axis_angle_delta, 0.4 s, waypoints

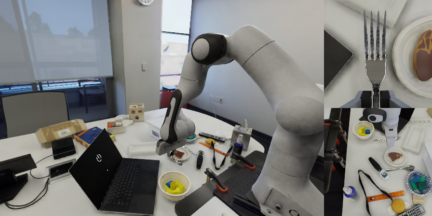R 507 26 73, 1 1 -100, -2 -100 -1, 9. Camera -84 572 651, 74 -58 -34, -61 -79 3

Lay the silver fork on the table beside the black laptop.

position: 0.2 0.5 -3.6; rotation: -0.37 0.58 0.72 2.1; gripper: 0.5
